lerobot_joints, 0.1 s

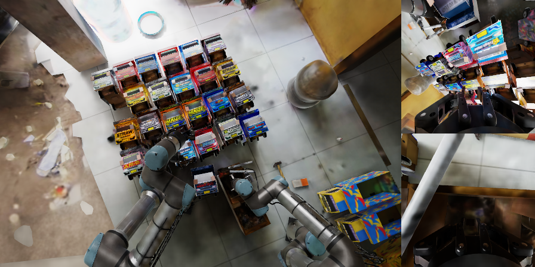R joints 143 -79 118 -129 -90 -79, 190 82 86, 0 1 -100, -75 -66 -1, 35. L joints 74 -128 113 -111 -90 -28, 378 412 458, 56 -16 -81, -12 96 -27, 37. Camera 199 297 1447, 18 5 -98, 25 -97 0
{"right_j1.pos": 142.5, "right_j2.pos": -79.4, "right_j3.pos": 117.9, "right_j4.pos": -128.8, "right_j5.pos": -89.9, "right_j6.pos": -79.0, "right_grip.pos": 40, "left_j1.pos": 73.7, "left_j2.pos": -127.7, "left_j3.pos": 112.5, "left_j4.pos": -110.6, "left_j5.pos": -89.9, "left_j6.pos": -28.0, "left_grip.pos": 42}

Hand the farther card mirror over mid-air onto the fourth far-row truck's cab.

{"right_j1.pos": 142.5, "right_j2.pos": -79.4, "right_j3.pos": 117.9, "right_j4.pos": -128.8, "right_j5.pos": -89.9, "right_j6.pos": -79.0, "right_grip.pos": 0, "left_j1.pos": 73.7, "left_j2.pos": -127.7, "left_j3.pos": 112.5, "left_j4.pos": -110.6, "left_j5.pos": -89.9, "left_j6.pos": -28.0, "left_grip.pos": 41}
